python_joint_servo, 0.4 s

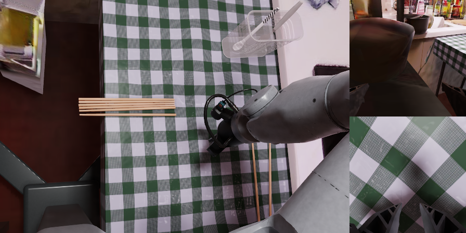R joints 29 -55 -107 -111 102 5 8, 210 -368 34, -10 3 -99, 62 -78 -9, 19. L joints 160 -58 -134 -107 -48 -12 -45, 244 398 178, 88 -37 -30, -38 -92 3, 83. Camera 150 14 857, 14 -32 -94, -6 -95 31
right.servo_j([0.514, -0.952, -1.866, -1.937, 1.782, 0.082, 0.139])
right.gripper.move(0.019)
left.servo_j([2.785, -1.005, -2.334, -1.875, -0.837, -0.218, -0.781])
left.gripper.move(0.083)

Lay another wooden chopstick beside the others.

right.servo_j([0.610, -0.773, -2.238, -1.914, 1.996, -0.115, 0.186])
right.gripper.move(0.020)
